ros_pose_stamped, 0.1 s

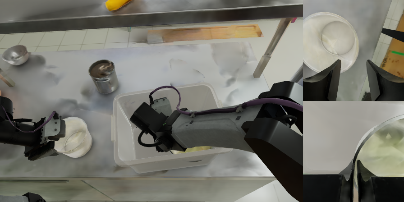R 264 9 84, 50 6 -86, 25 -97 8, 4. L 216 363 141, 21 -49 -85, -96 -26 -8, 46. Camera 4 -3 700, 57 10 -82, 7 -99 -8
right_pose: {position: {x: 0.2638, y: 0.0093, z: 0.0844}, orientation: {x: 0.956, y: 0.131, z: 0.261, w: 0.006}}
right_gripper: {position: 0.0039}
left_pose: {position: {x: 0.2162, y: 0.3632, z: 0.1407}, orientation: {x: 0.757, y: -0.592, z: 0.241, w: 0.133}}
left_gripper: {position: 0.0459}

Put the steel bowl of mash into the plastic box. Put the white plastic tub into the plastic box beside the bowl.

right_pose: {position: {x: 0.2620, y: 0.0088, z: 0.0824}, orientation: {x: 0.957, y: 0.135, z: 0.255, w: 0.001}}
right_gripper: {position: 0.0000}
left_pose: {position: {x: 0.2165, y: 0.3630, z: 0.1409}, orientation: {x: 0.756, y: -0.593, z: 0.242, w: 0.133}}
left_gripper: {position: 0.0462}
